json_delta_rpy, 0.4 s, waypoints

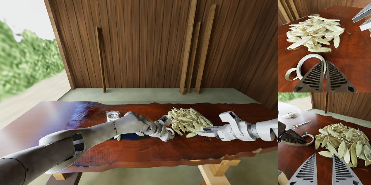R 546 -370 106, 62 40 -67, 54 -84 0, 51. L 586 -202 23, 40 -63 -67, -84 -54 0, 7. Base. Camera 41 23 638, 89 0 -46, 0 -100 0

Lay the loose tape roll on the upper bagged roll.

{"right": {"position": {"x": 0.0, "y": 0.1, "z": -0.2}}, "left": {"position": {"x": -1.2, "y": 4.1, "z": 11.9}, "rotation": {"roll": 0.4, "pitch": 0.1, "yaw": 0.0}, "grip": 0.01}}
